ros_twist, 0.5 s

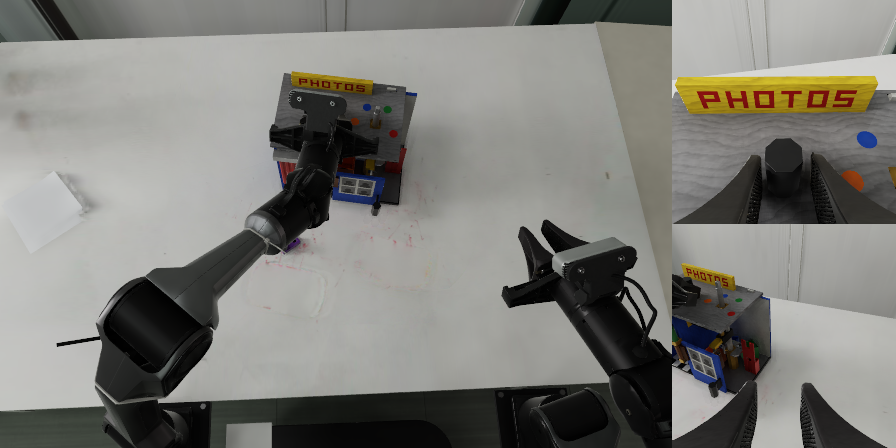R 223 -231 304, 89 25 -38, 27 -96 -1, 25. L 467 28 199, 85 -14 -50, -17 -99 0, 28. Camera 4 38 957, 35 -2 -94, -3 -100 1

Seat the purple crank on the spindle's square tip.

right_twist: {linear: {x: 0.000, y: 0.000, z: 0.000}, angular: {x: 0.00, y: 0.00, z: 0.00}}
right_gripper: {position: 0.025}
left_twist: {linear: {x: -0.043, y: 0.010, z: 0.024}, angular: {x: 0.00, y: -0.02, z: -0.01}}
left_gripper: {position: 0.027}
